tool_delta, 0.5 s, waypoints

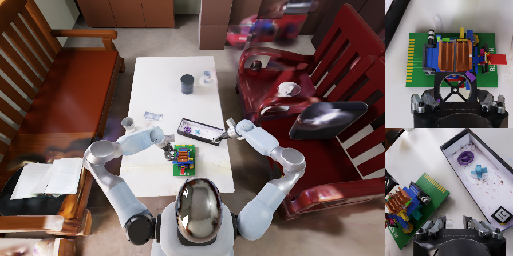R 162 1243 673, -58 81 11, 65 37 66, 32. L -113 1272 581, 26 97 1, 2 1 -100, 78. Camera 1383, 2 85 53, 100 -2 0

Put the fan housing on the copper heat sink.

R500500500500500499501 L507500504500500500459
